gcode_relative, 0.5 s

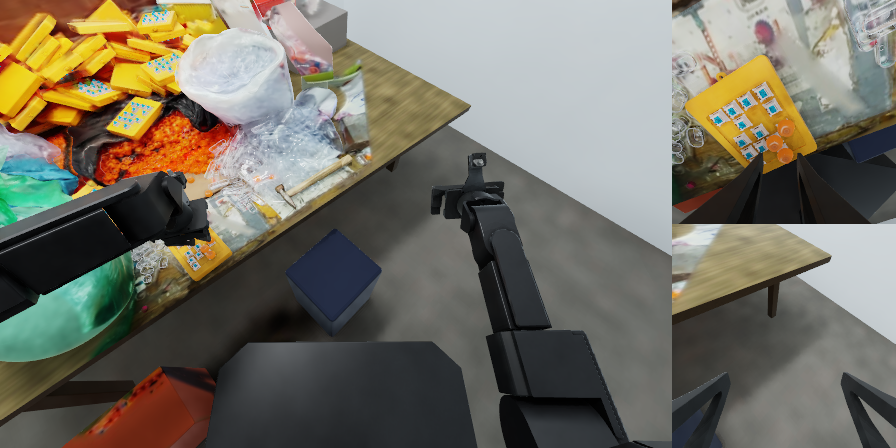R 608 -271 71, 83 -9 -55, -1 -99 14, 99. L 479 304 64, 3 -4 -100, 26 -96 4, 30. Base. Camera 221 27 584, 49 -2 -87, -1 -100 2

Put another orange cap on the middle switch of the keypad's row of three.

T2 G91 G1 X50.3 Y50.8 Z-1.2 A0.5 B-4.1 C-12.5 S30.6
